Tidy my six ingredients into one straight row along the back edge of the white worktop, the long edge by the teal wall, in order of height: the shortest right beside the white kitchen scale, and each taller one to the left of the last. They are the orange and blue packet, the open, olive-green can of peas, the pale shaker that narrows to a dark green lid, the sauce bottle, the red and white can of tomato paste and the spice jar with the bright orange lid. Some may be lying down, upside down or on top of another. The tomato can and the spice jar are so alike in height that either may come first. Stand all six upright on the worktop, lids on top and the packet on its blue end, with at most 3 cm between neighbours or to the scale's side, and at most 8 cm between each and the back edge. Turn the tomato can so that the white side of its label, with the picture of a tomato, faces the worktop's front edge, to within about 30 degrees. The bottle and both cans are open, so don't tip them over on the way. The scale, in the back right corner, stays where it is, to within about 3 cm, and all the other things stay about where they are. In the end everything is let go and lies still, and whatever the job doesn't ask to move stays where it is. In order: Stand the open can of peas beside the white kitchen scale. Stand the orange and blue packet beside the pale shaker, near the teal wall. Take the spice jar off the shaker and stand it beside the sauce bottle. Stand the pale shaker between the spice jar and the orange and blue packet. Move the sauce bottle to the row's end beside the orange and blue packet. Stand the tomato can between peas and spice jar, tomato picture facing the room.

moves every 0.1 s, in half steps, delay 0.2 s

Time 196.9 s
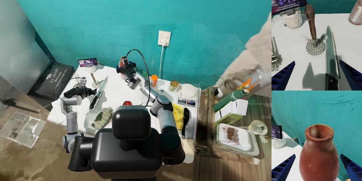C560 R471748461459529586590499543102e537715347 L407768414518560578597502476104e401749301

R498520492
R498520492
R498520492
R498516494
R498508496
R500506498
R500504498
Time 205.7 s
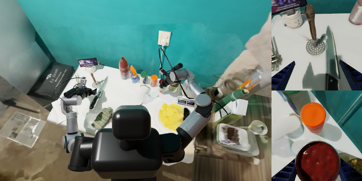C560 R557766424470588536577500563074e588688336 L407768414518560578597502476104e401749301

R514532537
R505532524
R506524510
R502512504500500500522
R498502502500500500522
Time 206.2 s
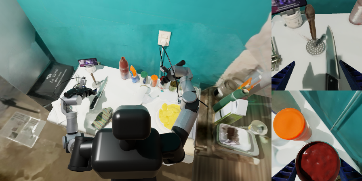C560 R560773431470588537578500562074e576696344 L407768414518560578597502476104e401749301

R498500502500500500519
hold
hold
hold
hold
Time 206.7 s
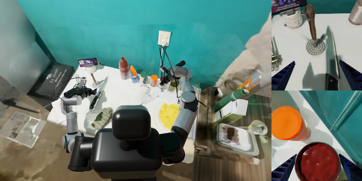C560 R560774431470588537578500562095e577696344 L407768414518560578597502476104e401749301

R506478492
R513458481
R527422469
R530400459
R530384461
R524384463
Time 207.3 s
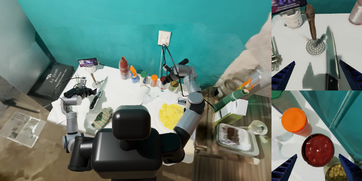C560 R565759426470588537579500562095e584689339 L407768414518560578597502476104e401749301

R517408473
R513436481
R506472490
R502490498
hold
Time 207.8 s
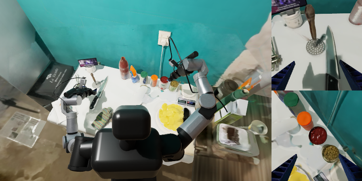C560 R570739420470588537578500563095e591679332 L407768414518560578597502476104e401749301

hold
hold
hold
hold
hold
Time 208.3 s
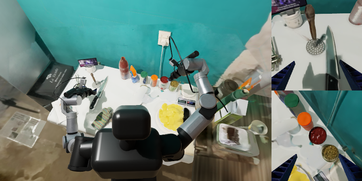C560 R570739419470588537578500563095e591678332 L407768414518560578597502476104e401749301

hold
hold
hold
hold
hold
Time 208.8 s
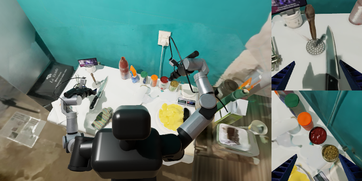C560 R570739419470588537578500563095e591678332 L407768414518560578597502476104e401749301

hold
hold
hold
hold
hold
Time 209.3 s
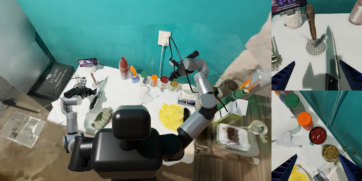C560 R570739419470588537578500563095e591678332 L407768414518560578597502476104e401749301

done
